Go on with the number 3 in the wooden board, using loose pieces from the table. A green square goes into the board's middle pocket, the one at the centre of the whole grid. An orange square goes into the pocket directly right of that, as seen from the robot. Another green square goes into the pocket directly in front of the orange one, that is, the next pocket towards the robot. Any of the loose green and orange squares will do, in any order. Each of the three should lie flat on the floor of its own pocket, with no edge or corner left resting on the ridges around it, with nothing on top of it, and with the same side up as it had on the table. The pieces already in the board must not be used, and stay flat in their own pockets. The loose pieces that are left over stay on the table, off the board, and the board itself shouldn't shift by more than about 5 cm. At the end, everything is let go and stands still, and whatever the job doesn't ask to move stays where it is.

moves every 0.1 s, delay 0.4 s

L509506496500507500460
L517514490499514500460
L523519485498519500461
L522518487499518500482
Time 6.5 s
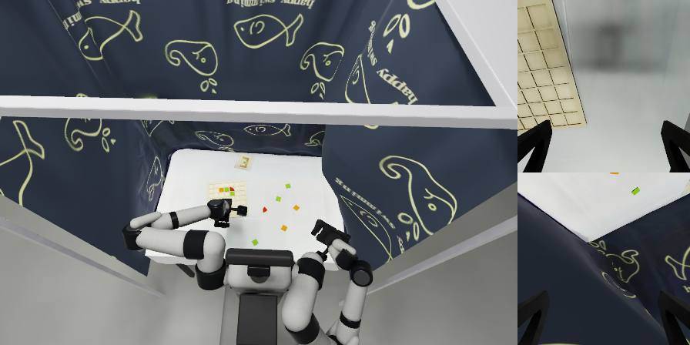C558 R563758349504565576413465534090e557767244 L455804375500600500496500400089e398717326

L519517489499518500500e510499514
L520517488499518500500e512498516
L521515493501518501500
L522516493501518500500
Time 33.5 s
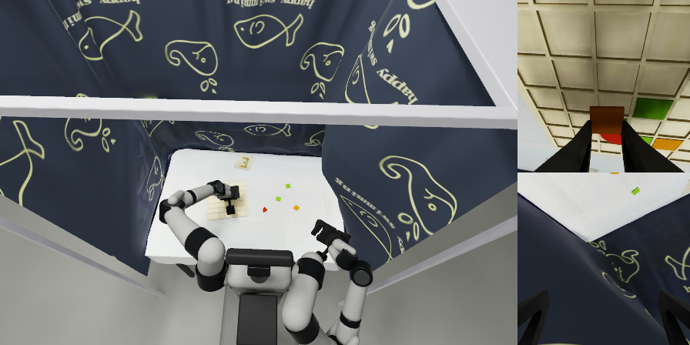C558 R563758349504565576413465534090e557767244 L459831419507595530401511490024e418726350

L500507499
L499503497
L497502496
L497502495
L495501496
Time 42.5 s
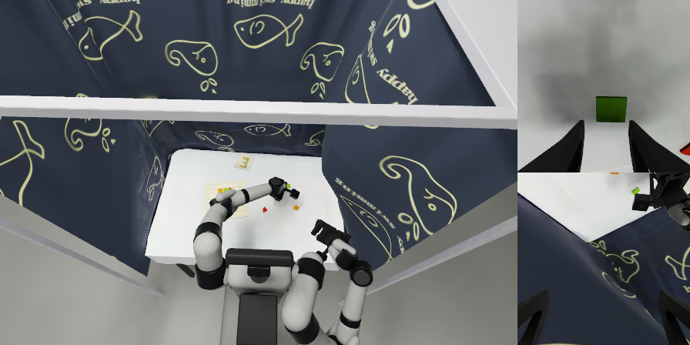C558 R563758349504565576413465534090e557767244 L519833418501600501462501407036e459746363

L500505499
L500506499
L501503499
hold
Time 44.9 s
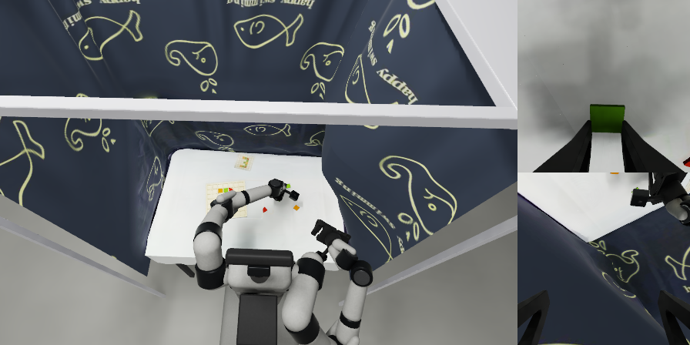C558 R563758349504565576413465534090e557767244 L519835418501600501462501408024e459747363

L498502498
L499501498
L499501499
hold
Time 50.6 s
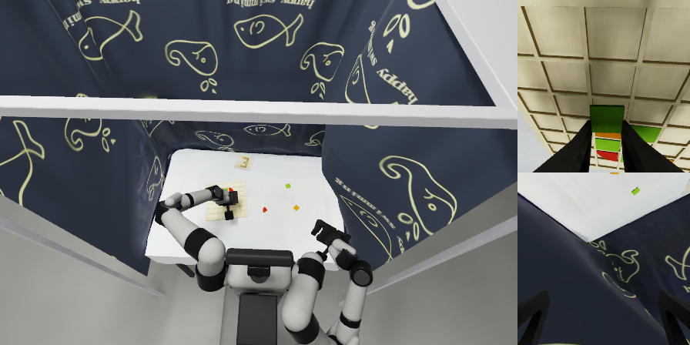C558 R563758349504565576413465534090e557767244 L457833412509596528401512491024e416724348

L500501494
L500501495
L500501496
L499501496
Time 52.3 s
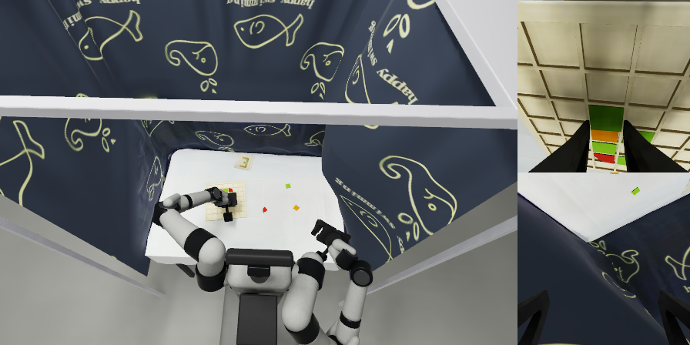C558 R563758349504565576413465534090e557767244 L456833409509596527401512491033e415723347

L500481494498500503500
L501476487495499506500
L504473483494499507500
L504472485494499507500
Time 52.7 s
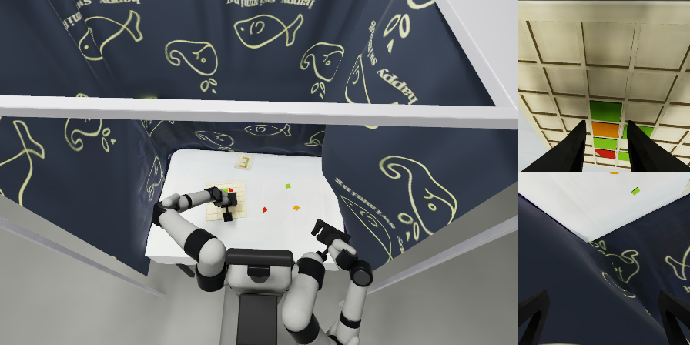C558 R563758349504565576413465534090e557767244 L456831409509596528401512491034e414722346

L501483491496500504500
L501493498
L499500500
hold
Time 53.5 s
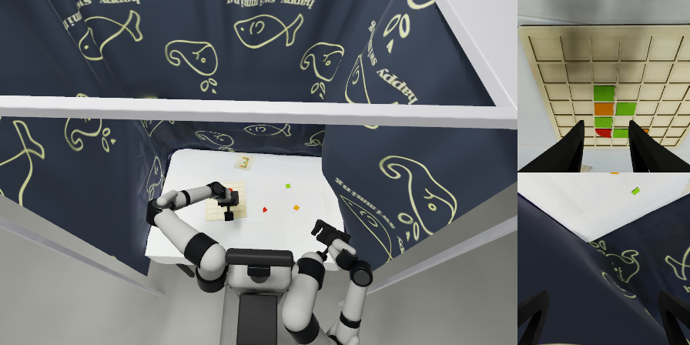C558 R563758349504565576413465534090e557767244 L457819403497598520401500490036e414712344

hold
hold
hold
hold
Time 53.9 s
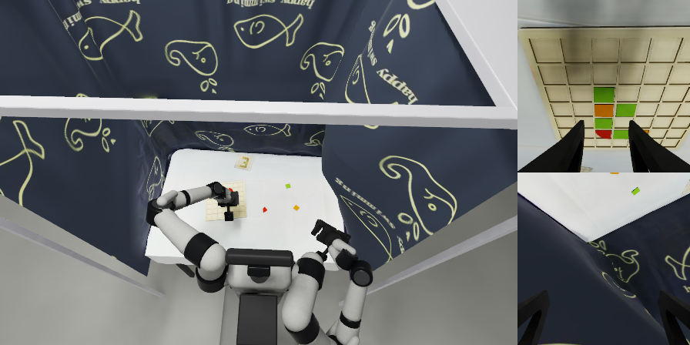C558 R563758349504565576413465534090e557767244 L457819402498598520400500490036e414712344

hold
hold
hold
hold
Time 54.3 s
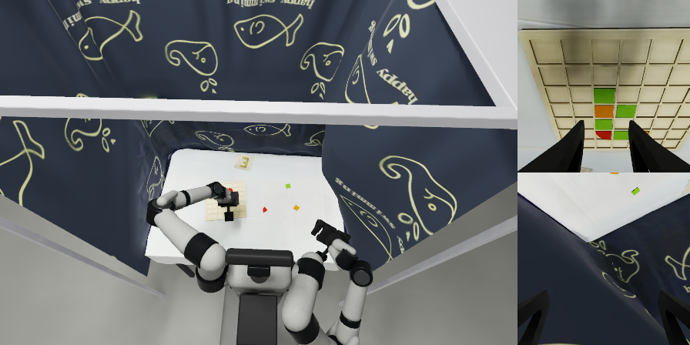C558 R563758349504565576413465534090e557767244 L457819402498598520400500490036e414712344

done
